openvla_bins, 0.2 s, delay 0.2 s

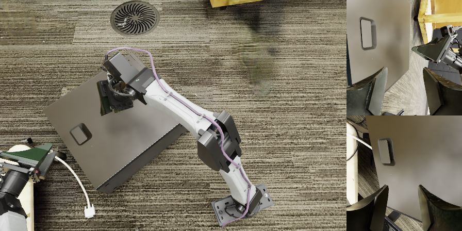R -220 -18 758, -68 20 70, 68 -19 71, 47. L -379 108 671, 16 -75 64, 26 -59 -77, 56. Camera 966, 0 -39 -92

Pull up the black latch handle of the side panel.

110 132 134 125 122 128 135 126 127 131 134 134 122 165
